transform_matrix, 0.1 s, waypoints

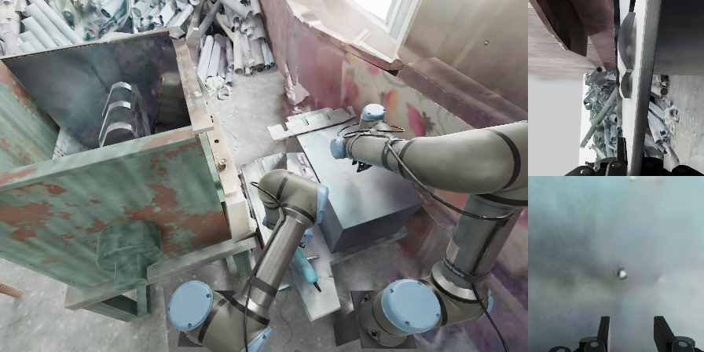R 590 -321 66, 5 -7 -100, 95 30 2, 40. L 607 -34 -12, 100 8 4, 4 -3 -100, 7. Camera -127 66 920, 62 3 -79, 1 -100 -3
right matrix: -0.298 0.953 0.046 0.590 0.951 0.301 -0.066 -0.321 -0.076 0.024 -0.997 0.066; gripper: 0.040
left matrix: 0.079 0.040 0.996 0.607 -0.996 -0.033 0.080 -0.034 0.036 -0.999 0.037 -0.012; gripper: 0.007

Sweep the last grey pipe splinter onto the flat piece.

right matrix: -0.313 0.949 0.044 0.441 0.947 0.316 -0.064 -0.442 -0.074 0.022 -0.997 0.066; gripper: 0.041
left matrix: 0.065 0.041 0.997 0.607 -0.997 -0.032 0.067 -0.034 0.034 -0.999 0.038 -0.011; gripper: 0.000
